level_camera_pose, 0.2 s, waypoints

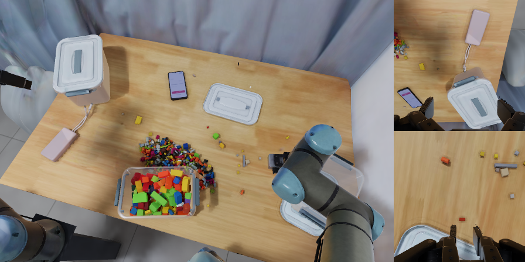R 298 800 243, 0 100 0, 8 -1 100, 26. L -495 498 421, 10 90 43, -97 -1 26, 88. Camera 897, 0 88 48, 100 0 0
R575700311500600500508499600026 L376624355510590543403499526088

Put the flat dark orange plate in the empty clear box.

R574705311499600500509500600025
